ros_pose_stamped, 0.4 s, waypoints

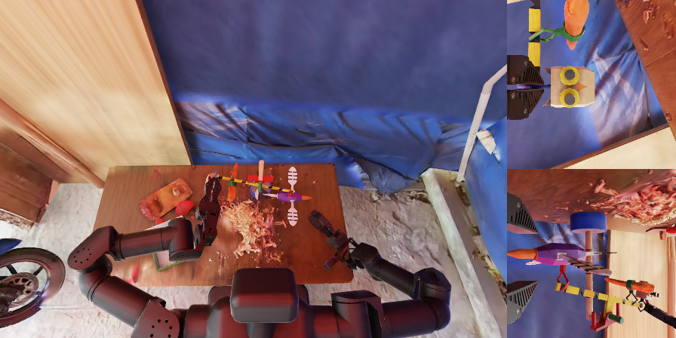R 402 -245 117, 76 65 1, 0 -2 100, 61. L 493 174 300, 96 -7 -28, 17 93 34, 5. Camera 64 8 1268, 45 1 -90, -1 -100 -1
right_pose: {position: {x: 0.4020, y: -0.2447, z: 0.1170}, orientation: {x: 0.298, y: 0.638, z: 0.648, w: 0.291}}
right_gripper: {position: 0.0608}
left_pose: {position: {x: 0.4927, y: 0.1740, z: 0.3000}, orientation: {x: 0.172, y: 0.781, z: 0.086, w: 0.594}}
left_gripper: {position: 0.0046}

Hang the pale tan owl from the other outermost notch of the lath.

right_pose: {position: {x: 0.4020, y: -0.2448, z: 0.1170}, orientation: {x: 0.298, y: 0.638, z: 0.647, w: 0.291}}
right_gripper: {position: 0.0619}
left_pose: {position: {x: 0.4909, y: 0.1546, z: 0.2938}, orientation: {x: 0.145, y: 0.786, z: 0.103, w: 0.592}}
left_gripper: {position: 0.0000}
